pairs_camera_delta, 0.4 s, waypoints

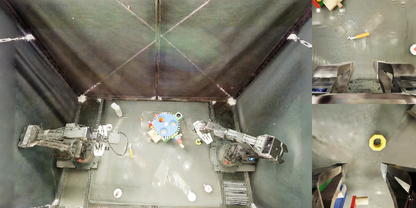R 275 219 1182, -9 41 91, 51 80 -32, 54. L -256 225 975, 28 43 86, -2 90 -44, 30. Camera 1250, 1 -44 -90

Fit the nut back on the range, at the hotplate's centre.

R: position x=+22 y=+30 z=+26 rotation rx=-1.5 ry=+5.1 rz=+0.3 grip=+1 | L: position x=+0 y=+0 z=+0 rotation rx=+0.0 ry=+0.0 rz=+0.1 grip=-1
